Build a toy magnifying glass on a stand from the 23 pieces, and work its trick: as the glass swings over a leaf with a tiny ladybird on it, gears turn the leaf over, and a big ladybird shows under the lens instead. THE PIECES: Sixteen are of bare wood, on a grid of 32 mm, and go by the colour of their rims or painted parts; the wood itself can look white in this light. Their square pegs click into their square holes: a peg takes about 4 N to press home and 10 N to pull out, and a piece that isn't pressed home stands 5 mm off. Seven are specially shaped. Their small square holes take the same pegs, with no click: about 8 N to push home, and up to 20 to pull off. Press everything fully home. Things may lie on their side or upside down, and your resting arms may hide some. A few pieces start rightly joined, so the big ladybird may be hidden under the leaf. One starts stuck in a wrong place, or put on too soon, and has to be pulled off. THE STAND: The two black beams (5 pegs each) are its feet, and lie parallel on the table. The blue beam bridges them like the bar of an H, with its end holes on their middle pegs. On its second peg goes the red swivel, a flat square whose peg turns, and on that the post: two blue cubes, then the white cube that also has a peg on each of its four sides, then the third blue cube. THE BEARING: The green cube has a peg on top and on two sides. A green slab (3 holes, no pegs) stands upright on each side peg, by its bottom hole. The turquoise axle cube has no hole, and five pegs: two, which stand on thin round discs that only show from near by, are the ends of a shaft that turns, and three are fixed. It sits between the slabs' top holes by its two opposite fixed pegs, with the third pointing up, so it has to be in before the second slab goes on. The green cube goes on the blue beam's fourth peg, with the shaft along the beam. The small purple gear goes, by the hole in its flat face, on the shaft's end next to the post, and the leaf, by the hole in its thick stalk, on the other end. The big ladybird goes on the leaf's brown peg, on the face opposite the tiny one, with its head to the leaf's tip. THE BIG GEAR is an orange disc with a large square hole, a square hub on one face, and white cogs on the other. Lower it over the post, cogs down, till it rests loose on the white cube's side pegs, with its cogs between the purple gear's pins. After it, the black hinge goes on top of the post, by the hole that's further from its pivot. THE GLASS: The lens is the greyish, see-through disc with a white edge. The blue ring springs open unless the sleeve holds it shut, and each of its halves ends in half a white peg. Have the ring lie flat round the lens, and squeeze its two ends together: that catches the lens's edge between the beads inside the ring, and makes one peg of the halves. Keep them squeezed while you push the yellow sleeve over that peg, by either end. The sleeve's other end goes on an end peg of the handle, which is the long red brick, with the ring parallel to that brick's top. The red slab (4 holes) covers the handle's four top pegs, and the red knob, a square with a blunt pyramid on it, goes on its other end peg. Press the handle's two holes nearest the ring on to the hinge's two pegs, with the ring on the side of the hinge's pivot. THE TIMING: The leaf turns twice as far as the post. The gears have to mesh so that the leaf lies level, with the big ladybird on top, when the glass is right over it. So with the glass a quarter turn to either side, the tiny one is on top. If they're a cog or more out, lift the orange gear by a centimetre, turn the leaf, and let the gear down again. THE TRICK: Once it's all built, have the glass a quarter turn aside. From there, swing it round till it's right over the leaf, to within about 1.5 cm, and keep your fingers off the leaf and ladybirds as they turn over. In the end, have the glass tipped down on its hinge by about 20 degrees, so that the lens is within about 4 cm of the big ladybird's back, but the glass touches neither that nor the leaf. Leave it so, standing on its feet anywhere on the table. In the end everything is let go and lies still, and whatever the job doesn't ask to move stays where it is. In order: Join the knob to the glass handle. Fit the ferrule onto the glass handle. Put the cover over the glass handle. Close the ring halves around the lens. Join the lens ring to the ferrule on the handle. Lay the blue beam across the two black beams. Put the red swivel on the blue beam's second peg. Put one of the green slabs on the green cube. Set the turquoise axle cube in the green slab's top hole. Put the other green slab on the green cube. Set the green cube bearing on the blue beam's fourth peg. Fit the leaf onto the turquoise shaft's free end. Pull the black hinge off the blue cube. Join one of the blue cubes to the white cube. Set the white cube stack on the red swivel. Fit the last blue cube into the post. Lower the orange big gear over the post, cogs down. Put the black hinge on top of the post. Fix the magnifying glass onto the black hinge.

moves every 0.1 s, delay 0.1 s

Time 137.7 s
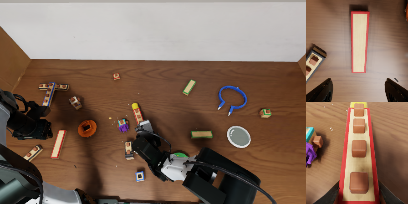C561 R486683313472554579595502532032 L389662300500600501600500500053

R513503505503508498490
R512500504503506498490
R511499504503506497490
R511499504503505497490
